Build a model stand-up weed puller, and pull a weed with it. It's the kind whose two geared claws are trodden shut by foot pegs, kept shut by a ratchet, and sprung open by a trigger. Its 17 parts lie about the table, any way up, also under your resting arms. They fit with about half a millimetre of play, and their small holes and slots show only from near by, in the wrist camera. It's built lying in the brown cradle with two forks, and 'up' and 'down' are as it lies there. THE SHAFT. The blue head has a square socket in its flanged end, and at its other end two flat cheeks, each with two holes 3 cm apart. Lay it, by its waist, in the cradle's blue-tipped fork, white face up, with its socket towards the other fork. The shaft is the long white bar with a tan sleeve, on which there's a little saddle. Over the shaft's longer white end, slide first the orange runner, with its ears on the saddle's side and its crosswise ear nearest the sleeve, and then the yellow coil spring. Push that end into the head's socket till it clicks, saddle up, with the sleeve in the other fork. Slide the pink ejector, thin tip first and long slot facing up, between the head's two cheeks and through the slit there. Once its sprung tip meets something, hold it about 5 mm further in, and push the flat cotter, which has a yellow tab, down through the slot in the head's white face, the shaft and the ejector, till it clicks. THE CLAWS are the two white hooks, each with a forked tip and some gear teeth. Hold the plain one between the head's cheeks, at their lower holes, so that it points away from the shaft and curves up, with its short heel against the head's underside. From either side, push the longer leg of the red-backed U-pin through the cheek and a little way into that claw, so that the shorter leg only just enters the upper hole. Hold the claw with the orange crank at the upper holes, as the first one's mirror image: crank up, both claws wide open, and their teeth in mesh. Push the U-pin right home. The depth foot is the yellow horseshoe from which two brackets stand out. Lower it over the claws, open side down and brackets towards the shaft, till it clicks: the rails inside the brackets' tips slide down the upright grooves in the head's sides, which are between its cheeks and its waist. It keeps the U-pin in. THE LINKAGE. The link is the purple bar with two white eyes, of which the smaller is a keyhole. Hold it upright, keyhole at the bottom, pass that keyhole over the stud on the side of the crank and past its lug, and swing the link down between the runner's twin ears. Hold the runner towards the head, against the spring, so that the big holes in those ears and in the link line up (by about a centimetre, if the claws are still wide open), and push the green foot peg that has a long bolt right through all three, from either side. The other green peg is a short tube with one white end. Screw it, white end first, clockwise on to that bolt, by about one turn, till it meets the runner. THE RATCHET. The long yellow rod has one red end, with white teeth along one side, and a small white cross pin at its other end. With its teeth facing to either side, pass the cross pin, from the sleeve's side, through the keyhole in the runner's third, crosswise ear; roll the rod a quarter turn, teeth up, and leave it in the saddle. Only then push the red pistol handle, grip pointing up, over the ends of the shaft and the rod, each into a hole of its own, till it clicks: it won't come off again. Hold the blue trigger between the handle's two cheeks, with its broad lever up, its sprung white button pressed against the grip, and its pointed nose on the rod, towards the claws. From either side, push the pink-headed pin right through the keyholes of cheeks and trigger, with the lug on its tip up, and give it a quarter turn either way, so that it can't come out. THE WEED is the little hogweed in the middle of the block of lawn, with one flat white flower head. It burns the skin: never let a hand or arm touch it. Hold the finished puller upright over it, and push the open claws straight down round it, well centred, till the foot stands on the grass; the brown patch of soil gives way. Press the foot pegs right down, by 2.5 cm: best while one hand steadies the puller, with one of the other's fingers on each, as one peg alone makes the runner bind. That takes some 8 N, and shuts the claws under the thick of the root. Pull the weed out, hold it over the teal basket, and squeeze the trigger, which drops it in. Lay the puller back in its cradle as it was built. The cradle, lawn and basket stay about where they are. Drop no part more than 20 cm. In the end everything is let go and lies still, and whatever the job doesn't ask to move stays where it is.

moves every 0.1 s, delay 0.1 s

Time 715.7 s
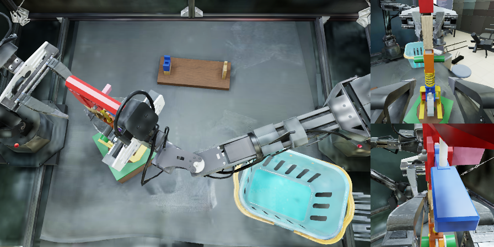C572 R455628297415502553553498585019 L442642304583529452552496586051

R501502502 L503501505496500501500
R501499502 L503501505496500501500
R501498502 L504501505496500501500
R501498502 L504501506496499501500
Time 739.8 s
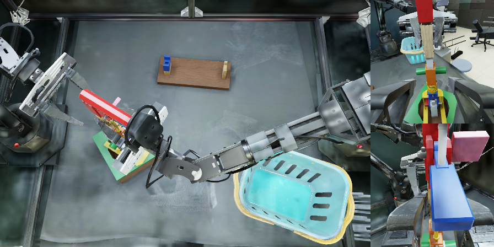C572 R455641298416501554554499584019 L446653304580532449555492583052

hold
hold
hold
hold
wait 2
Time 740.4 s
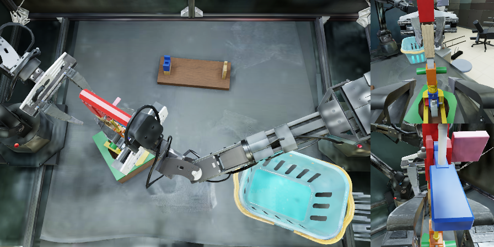C572 R455641298416501554554499584019 L446653304580532450555493583052

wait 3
R500498500501500501490
R500495499
R500495499
R499497499
R499496499
R500496499
R500496499
R499496499
R500495499
R500496499
R500497499
R500497499
R500495499
R500495499
R500495499
R500495499
R499496499
R500496499
R500497499
R499497499
R500497499
R500497499
R499497499
R499497499
R500497499
R500497499
R499497499
R499497499
R500497499
R500497499
R499497499
R500497499
R500497499
R499497499
R499497499
R500490498503499502490
R499485498505499503490
R500479498506499505490
R500475498506499506490
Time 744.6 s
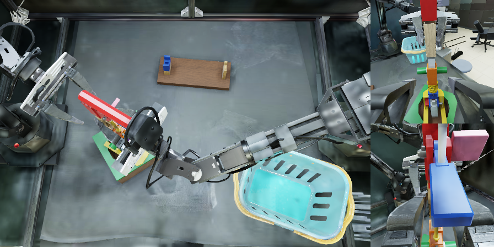C572 R455641298416500554554497584019 L446654305580532450555493583052

R501469498506499507490
R501466498506499507490
R502463499504499507490
R502460499503499506490
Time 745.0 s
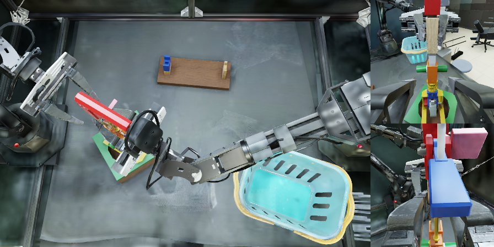C572 R455639297415496553553493585019 L446654305580532450555493583052

R502456500502500506490
R503450501501500506490
R504442501500500507490
R505435501500500508490
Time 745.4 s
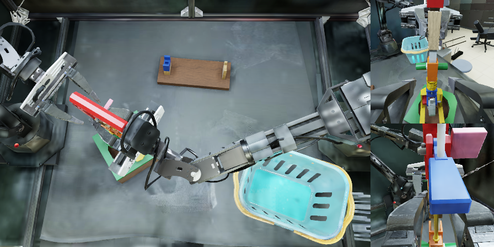C572 R454637296415496552552490585019 L446654305580532450555493583052

R506428502499500508490
R507424502499500509490
R508424502498500509490
R509424502499500509490
